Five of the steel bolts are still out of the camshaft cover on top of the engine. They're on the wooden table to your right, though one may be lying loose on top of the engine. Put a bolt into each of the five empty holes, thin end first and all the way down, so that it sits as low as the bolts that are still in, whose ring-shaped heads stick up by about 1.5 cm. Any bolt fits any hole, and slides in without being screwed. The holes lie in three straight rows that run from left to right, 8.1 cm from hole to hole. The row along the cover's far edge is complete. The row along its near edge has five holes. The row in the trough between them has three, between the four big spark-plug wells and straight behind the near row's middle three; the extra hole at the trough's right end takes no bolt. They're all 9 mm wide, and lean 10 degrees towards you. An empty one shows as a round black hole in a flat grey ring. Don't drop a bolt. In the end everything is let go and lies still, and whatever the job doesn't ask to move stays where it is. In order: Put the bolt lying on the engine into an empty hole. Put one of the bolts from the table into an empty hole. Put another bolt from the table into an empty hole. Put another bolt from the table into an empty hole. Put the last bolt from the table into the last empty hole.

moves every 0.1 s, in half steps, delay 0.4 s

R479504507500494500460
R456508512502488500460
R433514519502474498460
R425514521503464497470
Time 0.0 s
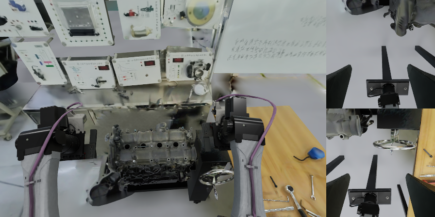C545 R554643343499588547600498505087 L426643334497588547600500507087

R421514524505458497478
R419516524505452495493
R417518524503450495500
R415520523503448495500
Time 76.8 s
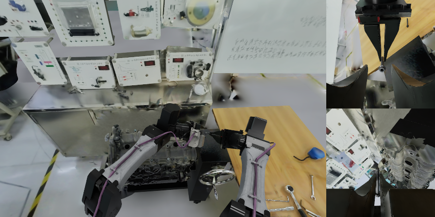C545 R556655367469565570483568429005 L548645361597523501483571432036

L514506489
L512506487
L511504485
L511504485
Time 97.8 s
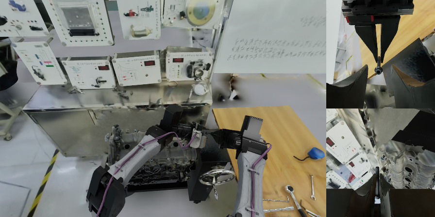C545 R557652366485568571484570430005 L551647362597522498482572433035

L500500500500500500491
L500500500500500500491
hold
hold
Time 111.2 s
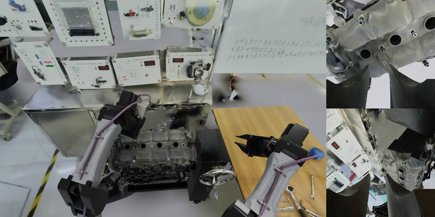C545 R579648355485568571484570430023 L468658368512589544591507460029

L506494499
L503498497
hold
hold
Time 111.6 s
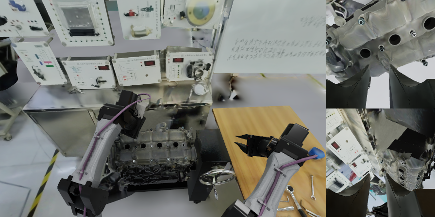C545 R579648355485568571484570430023 L468657367512589545592507460029

hold
hold
hold
hold
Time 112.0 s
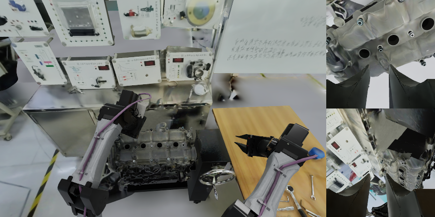C545 R579648355485568571484570430023 L469656367513588545592507460029

hold
hold
hold
hold
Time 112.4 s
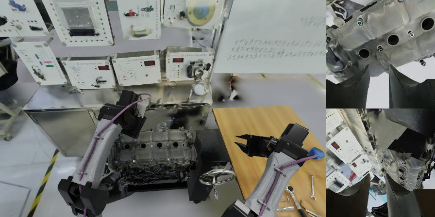C545 R579648355485568571484570430023 L469656367513589545591507460029

hold
hold
hold
hold
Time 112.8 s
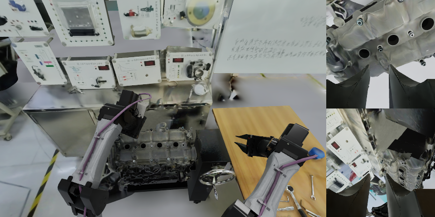C545 R579648355485568571484570430023 L469656367513589545591507460029

done
